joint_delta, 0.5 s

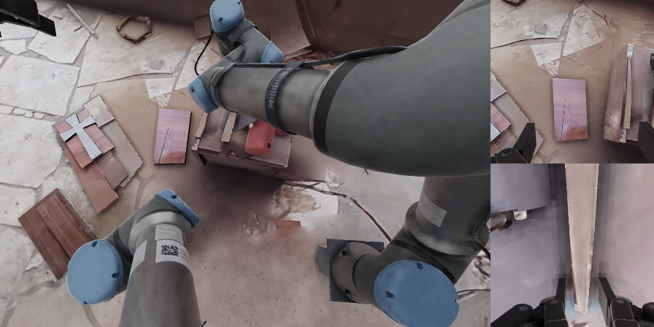R joints -44 -126 -91 -49 83 236, 591 70 213, 13 -4 -99, 19 98 -1, 30. L joints -44 -54 -111 -84 69 40, 378 371 610, 49 -1 -87, 2 -100 3, 87. Camera 107 4 841, 29 4 -96, 6 -100 -3

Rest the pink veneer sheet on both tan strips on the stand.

R495534520446500495499
